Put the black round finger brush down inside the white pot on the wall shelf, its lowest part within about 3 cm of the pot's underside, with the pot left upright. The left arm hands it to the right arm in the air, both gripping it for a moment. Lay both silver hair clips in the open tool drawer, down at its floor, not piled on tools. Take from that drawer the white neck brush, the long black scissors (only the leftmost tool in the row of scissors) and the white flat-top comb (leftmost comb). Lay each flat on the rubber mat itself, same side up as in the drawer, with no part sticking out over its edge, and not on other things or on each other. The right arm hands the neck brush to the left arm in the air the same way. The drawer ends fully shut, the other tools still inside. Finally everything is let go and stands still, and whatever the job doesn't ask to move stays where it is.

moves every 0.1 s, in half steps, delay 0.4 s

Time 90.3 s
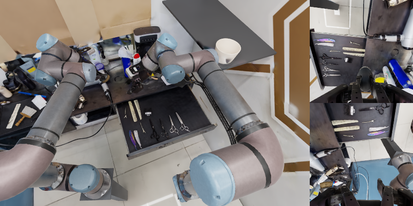C558 R466667383440579487521500402058 L432676408546586520459500591021

L560496414502518490490
L534498449501512494490
L518500475501506496490
L510500487
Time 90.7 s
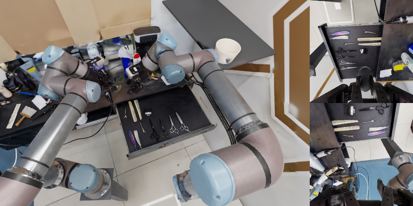C558 R466667383440579487521500402058 L449673388556581516473500596021

L505500495
hold
hold
hold
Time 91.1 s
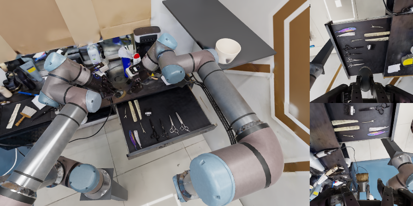C558 R466667383440579487521500402058 L454673380560579513479500598021

R492508497
R485518496
R479526495
R473536494
R477534494
R475536494
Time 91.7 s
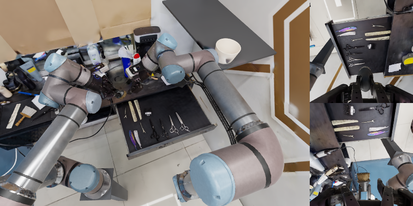C558 R466667383440579487521500402058 L455673380560579513479500598021

R475536494
R473538494
R471540493
R475536494
